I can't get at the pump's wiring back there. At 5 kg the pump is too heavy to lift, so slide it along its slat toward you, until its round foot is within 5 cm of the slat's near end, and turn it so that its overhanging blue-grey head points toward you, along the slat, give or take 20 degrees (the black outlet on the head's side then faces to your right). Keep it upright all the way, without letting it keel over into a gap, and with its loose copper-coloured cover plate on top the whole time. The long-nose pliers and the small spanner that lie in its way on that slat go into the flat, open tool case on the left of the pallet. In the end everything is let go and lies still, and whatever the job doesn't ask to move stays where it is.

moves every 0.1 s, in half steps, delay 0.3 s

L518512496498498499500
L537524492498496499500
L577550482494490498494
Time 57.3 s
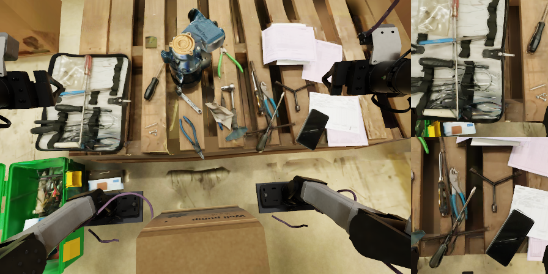C576 R586602313499587550600497507090 L409601302498586551600500505090

L605564475496482499494
L621572473496476499493
L616576475496466499500
L610576481498458499493
L609578483499454497495
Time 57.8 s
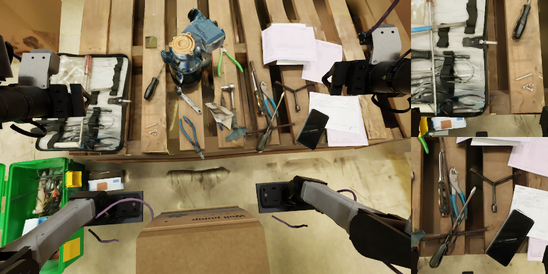C576 R586602313499587550600497507090 L428613298500589545600500500083

L610582486499454497493
L613584484499454497495
L615584483499456497493
L617584484499458497495
L620586483499458497493
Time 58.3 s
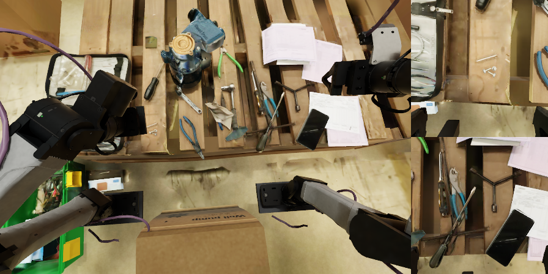C576 R586602313499587550600497507090 L456631292495592538599501511073

L622582482499460497495
L618568486502464494494
L610556490503468493500
L577536494502474494500
L553524496501480496500
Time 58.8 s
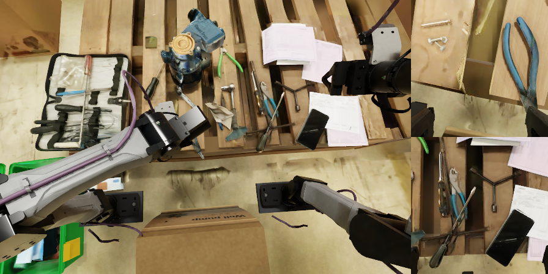C576 R586602313499587550600497507090 L483651286488594531596503527063

L523508496500486500500
L506500496499490502500
L498498495499494504500
L493498495498496506500
L493498495498498506500
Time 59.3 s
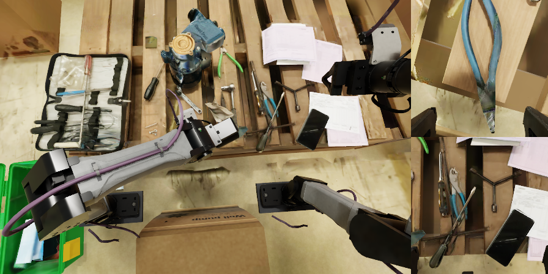C576 R586602313499587550600497507090 L494657286489594531593498537062

L493498495498498506500
L493498495498498506500
L493498495498498506500
L493498495498498506500
L493498495498498506500
L493500495498500506500
L491500495497500507500
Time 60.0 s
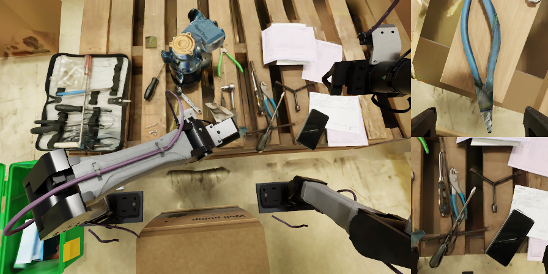C576 R586602313499587550600497507090 L494656286489594531592498538062

L491500495497500507500
L491500495497500507500
L491500495497500507500
L491500495497500507500
L493500495498500506500
L493500495
L497500497
hold
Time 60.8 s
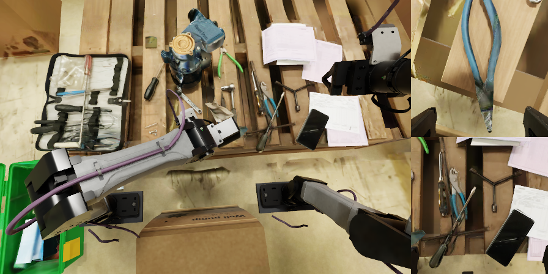C576 R586602313499587550600497507090 L494656286488594530592500539062

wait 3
L499514504
L499526508
L501558520
L502586529502502501500
L501596526
L501588526
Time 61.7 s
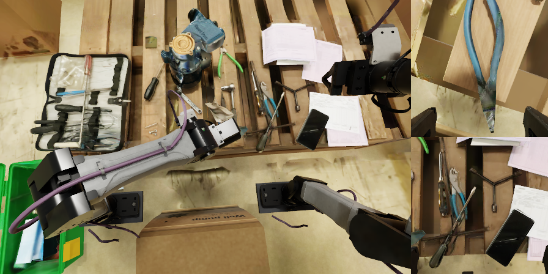C576 R586602313499587550600497507090 L495658286487594530592500539062

L505566521504504495500
L506552517504504495500
L503544514504504495500
L500542511
L495536509
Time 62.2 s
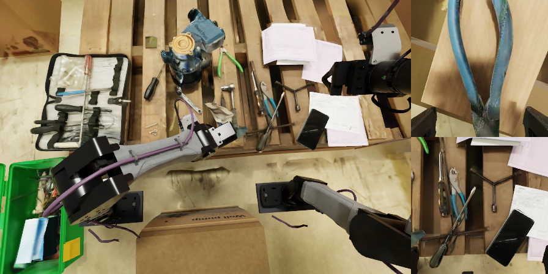C576 R586602313499587550600497507090 L495674288486594530592502538062

L495528509
L493518506502500501494
L492510505500500500494
L490504505499500502483
L490500505499500502486
